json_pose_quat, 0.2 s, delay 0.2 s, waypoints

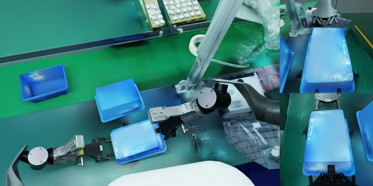R 290 -84 103, 0 59 -81, 100 1 0, 0. L 285 106 25, 2 -89 -45, -100 -2 -1, 44. Camera 107 28 833, 43 -10 -90, -22 -97 0
{"right": {"position": [0.290, -0.084, 0.103], "rotation": [0.219, -0.669, -0.676, -0.218], "gripper": 0.000}, "left": {"position": [0.285, 0.106, 0.025], "rotation": [0.366, 0.608, -0.595, 0.378], "gripper": 0.044}}

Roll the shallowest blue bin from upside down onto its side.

{"right": {"position": [0.287, -0.065, 0.125], "rotation": [0.234, -0.662, -0.675, -0.226]}, "left": {"position": [0.283, 0.107, 0.027], "rotation": [0.372, 0.603, -0.594, 0.380]}}
